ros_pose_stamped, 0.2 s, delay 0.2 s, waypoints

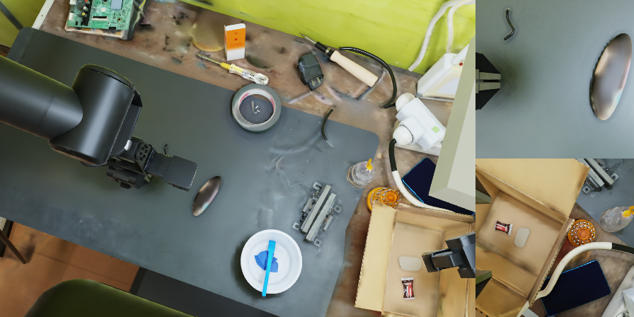R 312 -323 179, 0 1 -100, 61 -79 0, 69. L 275 228 29, -1 0 -100, -100 -4 1, 4. Camera 157 -23 873, 25 10 -96, 36 -93 0
right_pose: {position: {x: 0.3121, y: -0.3232, z: 0.1793}, orientation: {x: -0.947, y: -0.322, z: -0.002, w: 0.003}}
right_gripper: {position: 0.0693}
left_pose: {position: {x: 0.2754, y: 0.2275, z: 0.0294}, orientation: {x: 0.720, y: -0.694, z: -0.004, w: 0.004}}
left_gripper: {position: 0.0036}

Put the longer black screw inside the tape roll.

right_pose: {position: {x: 0.3123, y: -0.3229, z: 0.1795}, orientation: {x: -0.947, y: -0.321, z: 0.001, w: 0.002}}
right_gripper: {position: 0.0703}
left_pose: {position: {x: 0.2772, y: 0.2275, z: 0.0571}, orientation: {x: 0.720, y: -0.694, z: -0.001, w: 0.003}}
left_gripper: {position: 0.0000}
